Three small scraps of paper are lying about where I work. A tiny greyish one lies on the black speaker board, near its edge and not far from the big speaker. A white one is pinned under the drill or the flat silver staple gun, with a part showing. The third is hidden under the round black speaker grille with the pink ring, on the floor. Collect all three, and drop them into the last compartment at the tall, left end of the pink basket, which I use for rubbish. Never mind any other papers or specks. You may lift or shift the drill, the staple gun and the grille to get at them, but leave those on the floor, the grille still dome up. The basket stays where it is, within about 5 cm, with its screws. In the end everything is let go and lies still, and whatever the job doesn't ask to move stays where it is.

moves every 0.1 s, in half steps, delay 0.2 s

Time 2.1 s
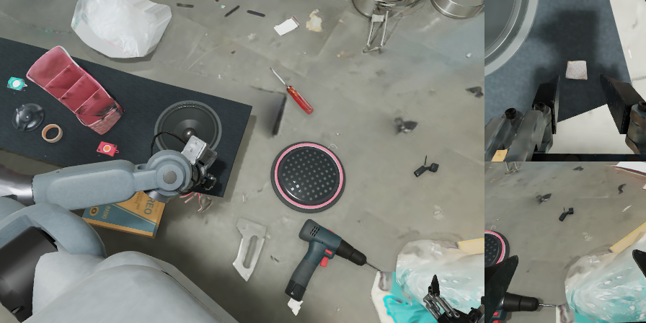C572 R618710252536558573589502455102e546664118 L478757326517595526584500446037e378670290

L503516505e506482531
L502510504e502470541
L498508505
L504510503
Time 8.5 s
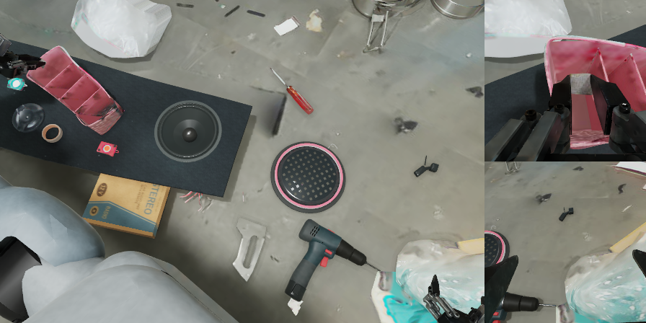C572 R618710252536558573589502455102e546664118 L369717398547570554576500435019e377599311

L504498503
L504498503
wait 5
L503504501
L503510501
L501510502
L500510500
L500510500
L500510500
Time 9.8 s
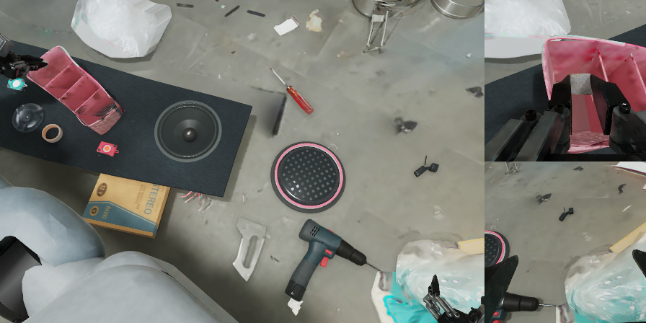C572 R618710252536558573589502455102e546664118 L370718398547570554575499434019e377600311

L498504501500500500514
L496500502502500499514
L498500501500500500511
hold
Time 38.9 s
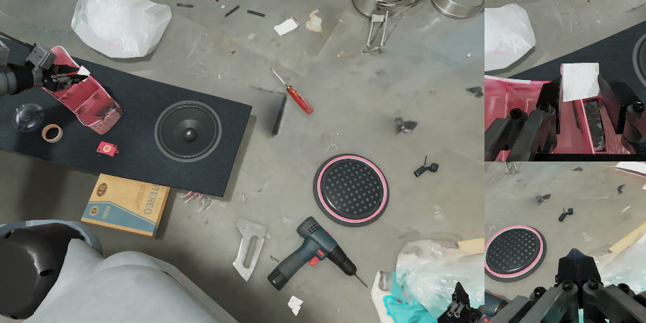C572 R618710252536558573589501455000e582611126 L395715388546570554576500435033e358641260

L396520543502486499490
L429520527501492497490
L450518515499494498490
L475508508
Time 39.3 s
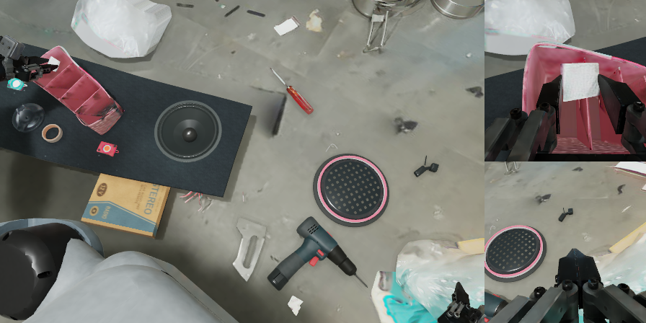C572 R618710252536558573589501455000e582611126 L376717396540570560583500444033e358642265

L489502505
hold
hold
hold
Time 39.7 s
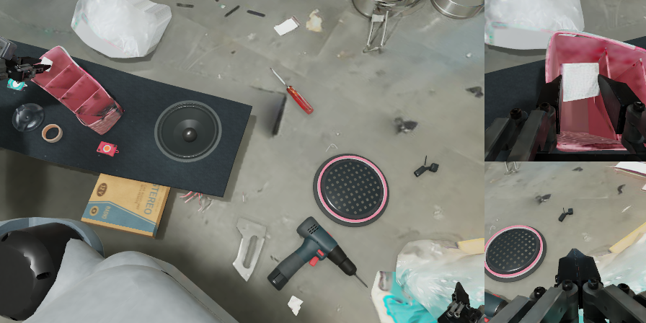C572 R618710252536558573589501455000e582611126 L370720398539570560584500446033e359642268

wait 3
L500500500500498500514
L500500500500500500514
L502500499500500500511
hold
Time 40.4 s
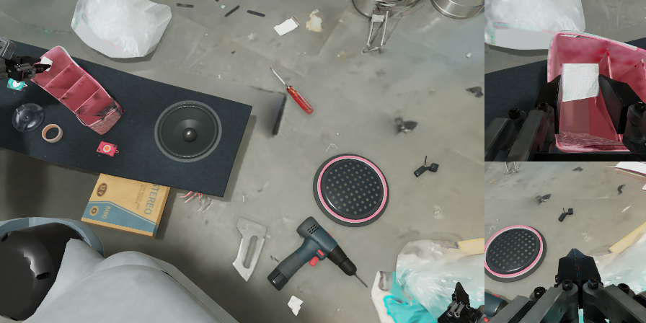C572 R618710252536558573589501455000e582611126 L369720398539570560585499447038e359642268

hold
hold
hold
hold
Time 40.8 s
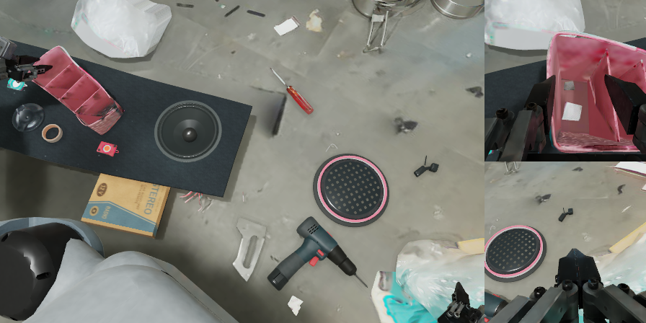C572 R618710252536558573589501455000e582611126 L369720398539570560585499447045e359642267

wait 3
L509494496
L520490491
L550482479
L572478470
L606480458497504499500
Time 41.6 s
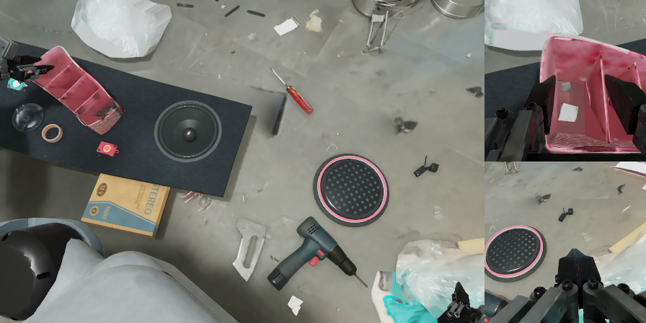C572 R618710252536558573589501455000e582611126 L372718397538570561585499447045e358643265

L625486451493506499500
L636498446488506499500
L634506447488506497500
L635514444488506497500e495478503
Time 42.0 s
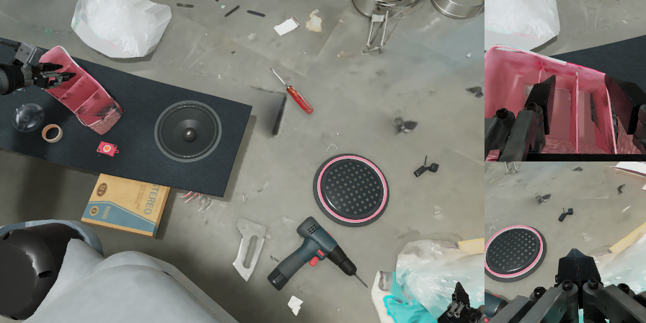C572 R618710252536558573589501455000e582611126 L391716389538572558585497447045e358643257

L633516445488506497500e493472512
L632522437485508501500
L628522439487506500500
L635516444488506497500e500498538
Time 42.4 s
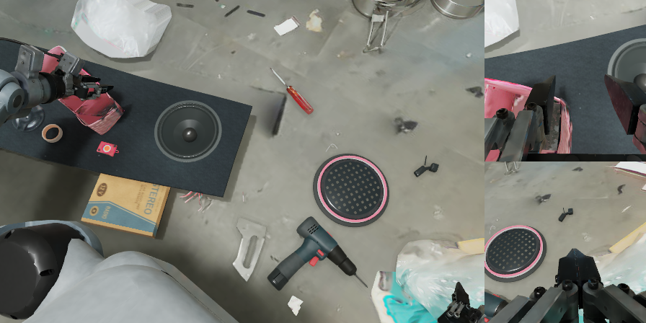C572 R618710252536558573589501455000e582611126 L416719379540577550584491447045e358642258

L635516444488506497500e498478556
L629520441487508500500
L626524435487506500500
L627520437488506497500
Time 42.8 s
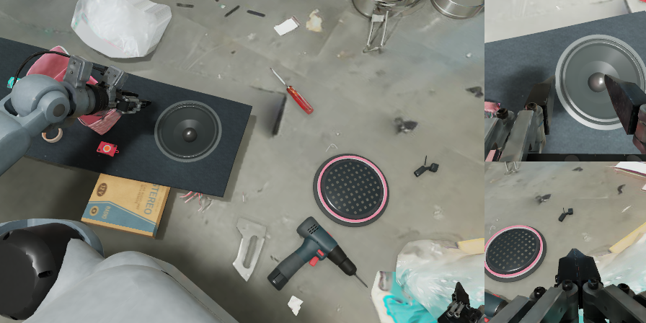C572 R618710252536558573589501455000e582611126 L441722368541581542583485446045e358642266

L628520434488506497500e516470603
L621524433486506498505e523444627
L614532423485508501505
L605538419485506501500
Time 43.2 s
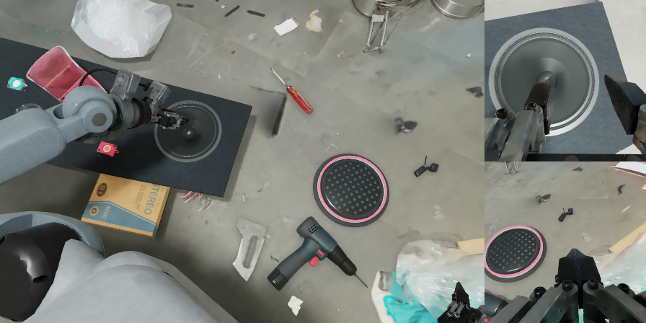C572 R618710252536558573589501455000e582611126 L466726357544583534582479446046e362639283

L605534419485506501500
L596538414486506502500
L586544415487508506500e716372670
L583558394484510512500e691468613
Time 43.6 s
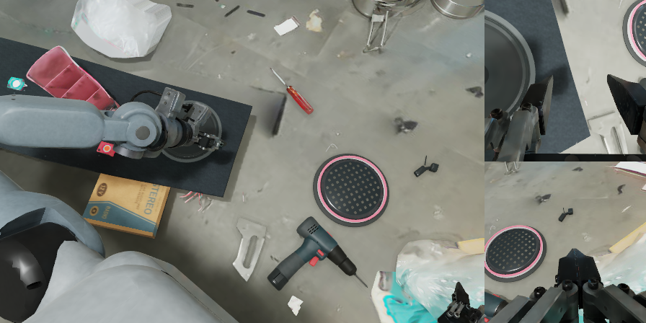C572 R618710252536558573589501455000e582611126 L490731342547585524580471448050e379621315

L584554393483508510500
L584550402485506510500
L580552402485506511500
L574552399487506510500
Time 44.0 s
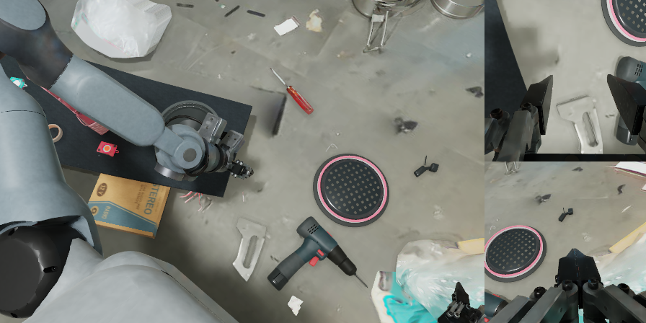C572 R618710252536558573589501455000e582611126 L507740322542590513580471447050e417608339

L569554398486504509500
L560558394485504510500e601580503
L558558393485504510500e594584493
L553558388485504510500
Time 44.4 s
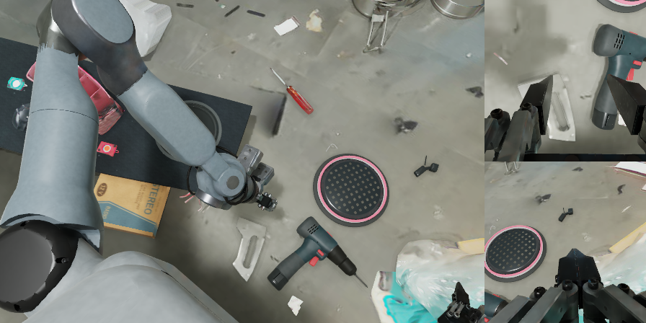C572 R618710252536558573589501455000e582611126 L521750302535594502580472447050e444618344

L552560391486504509500
L551560394487502510500
L551560394485502511500
L553562393485504510500
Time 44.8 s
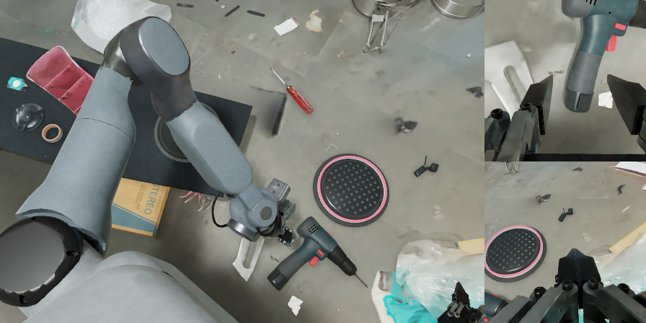C572 R618710252536558573589501455000e582611126 L531762279528596491580472448050e464634341

L548566395485502510500e575576444
L535574397495500513500e606550425
L519552433503506507500
L507528468504508500500
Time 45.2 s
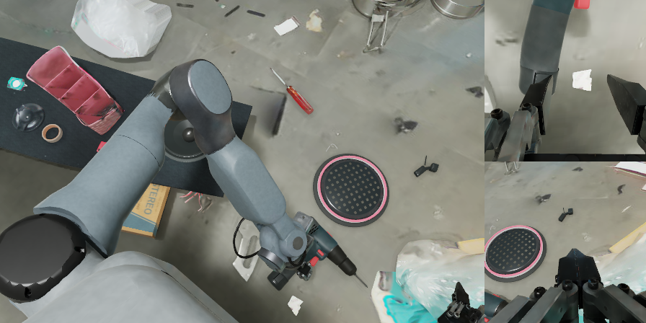C572 R618710252536558573589501455000e582611126 L540773256520596481581473448050e480647331

L499516503
L500506500
hold
hold
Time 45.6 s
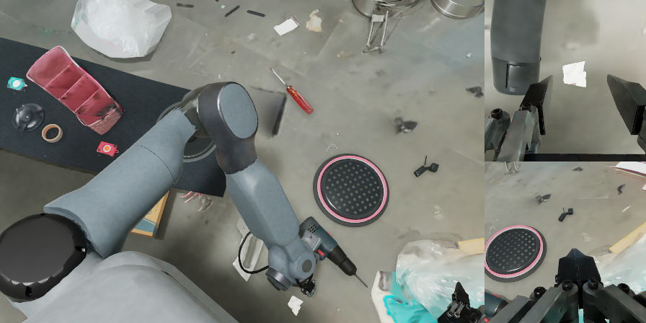C572 R618710252536558573589501455000e582611126 L541778250518597482580475445050e490649324

hold
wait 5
L494496507
L490488516502500499500
L479470534503498496500
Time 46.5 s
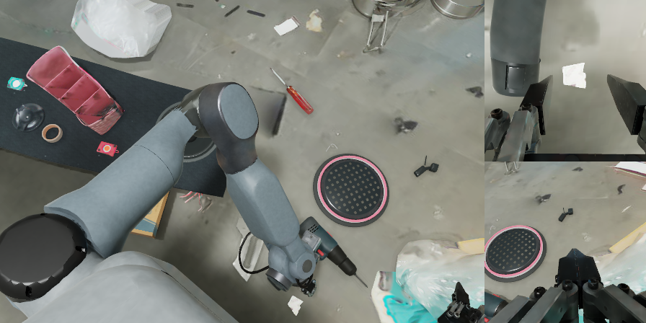C572 R618710252536558573589501455000e582611126 L542778250518597482580475445050e490649325

L471456547504498494500e428488548
L458438566505498491500e400476561
L451426565502494490500
L450418572504496489500
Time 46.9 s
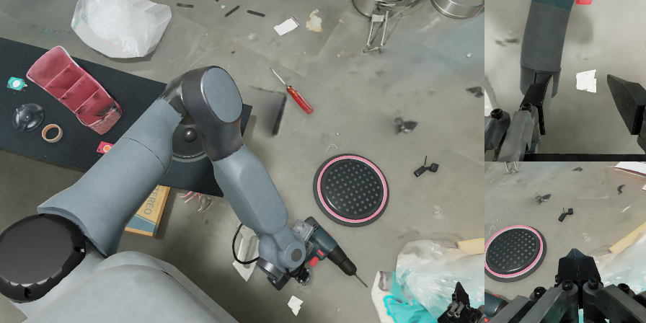C572 R618710252536558573589501455000e582611126 L537773259521597485580474446050e481645331

L448418578506498488500
L447420580506496488500
L447420579504496489500
L447418579504496489500
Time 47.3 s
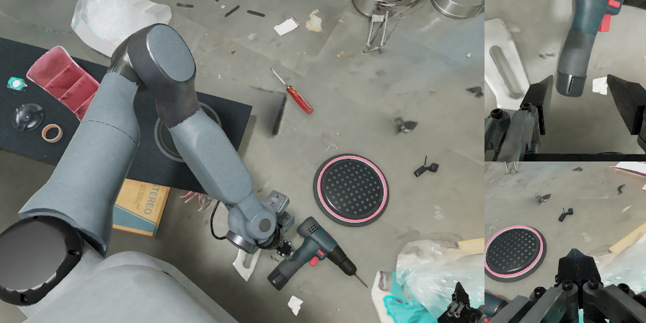C572 R618710252536558573589501455000e582611126 L527758275529595490580470448050e460633341

L447418580506496488500e352434502
L449418580506496488500e341444487
L449420580506494488500
L452420580506494488500
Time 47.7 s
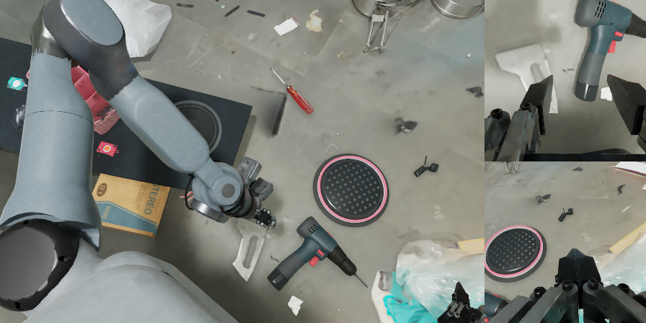C572 R618710252536558573589501455000e582611126 L518745290536593493579466449050e437620344

L453422578506496488500
L462432569506496488500
L469442557505496491500
L482458537502498495500
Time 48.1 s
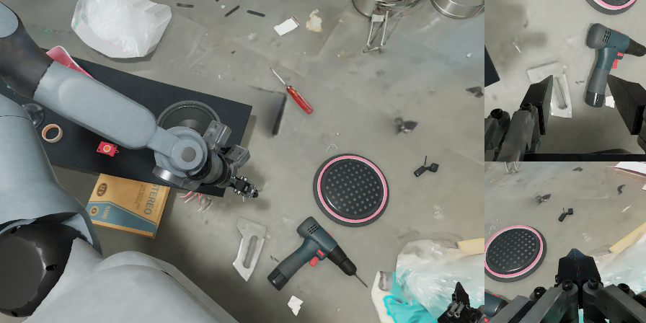C572 R618710252536558573589501455000e582611126 L506729309543590499578462451050e402612334

L491472527502498495500
L495486513
L499494503
hold
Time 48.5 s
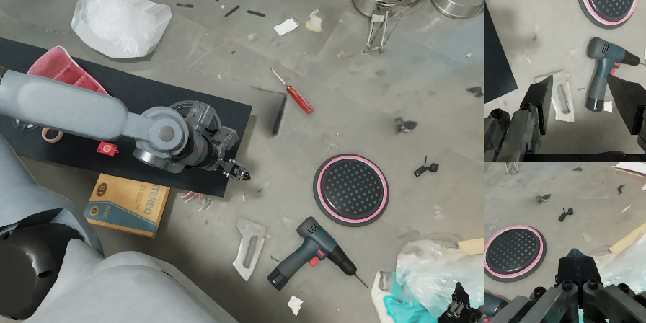C572 R618710252536558573589501455000e582611126 L502722316547589501578459452050e387614325

hold
L497498504e499500498
L490500511504498503500e492500493
L479502526504492505500e484504485
L469504537504488505500e474506479
